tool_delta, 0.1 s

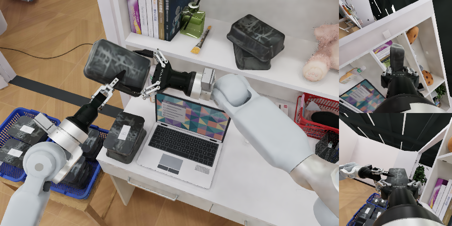R -118 538 523, -96 -7 26, 27 -35 90, 101. L -136 551 507, 56 -19 80, 34 -84 -43, 46. Camera 1003, 0 82 57, 100 0 0

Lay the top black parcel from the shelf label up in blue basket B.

R500500500500500500463 L500500500500500500455
